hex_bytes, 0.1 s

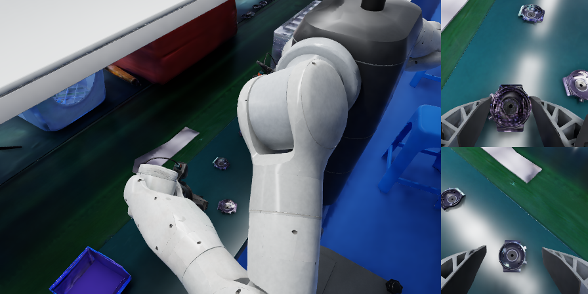R 100 654 819, -56 82 -10, -18 0 98, 64. L -90 690 509, 17 82 54, 95 -1 -30, 44. Camera 724, 0 69 72, 100 0 0

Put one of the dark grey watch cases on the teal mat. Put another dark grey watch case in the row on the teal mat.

8017FB7FD8008008002F880D7F47EA800800800946
